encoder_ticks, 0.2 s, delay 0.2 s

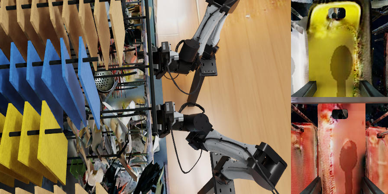R joints 52 81 40 74 47 -26, 317 -72 791, 93 0 37, 0 -100 1, 43. L joints -39 66 31 61 -36 17, 321 143 789, 93 -1 37, -1 -100 -1, 43. Camera 327 534 1895, -2 -39 -92, -100 6 0
2645,2967,2501,2890,2583,1753,43,1602,2798,2406,2743,1642,2240,43

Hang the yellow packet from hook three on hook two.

2637,2976,2506,2892,2579,1758,0,1613,2802,2407,2744,1652,2235,0
